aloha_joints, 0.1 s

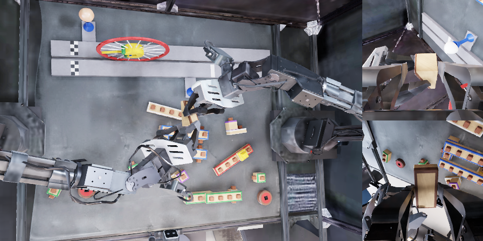R joints -20 3 2 27 64 57, 59 -6 242, -27 47 -84, 3 -87 -50, 31. L joints -16 -2 27 76 45 7, 25 3 247, 50 -74 -44, 0 51 -86, 42. Camera -4 197 870, 7 -27 -96, -2 -96 27
[-0.285, -0.040, 0.465, 1.331, 0.785, 0.129, 0.66, -0.351, 0.050, 0.040, 0.474, 1.110, 0.995, 0.48]

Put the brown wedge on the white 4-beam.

[-0.344, -0.153, 0.513, 1.206, 0.860, 0.153, 0.79, -0.334, 0.123, -0.019, 0.398, 1.184, 0.862, 0.00]
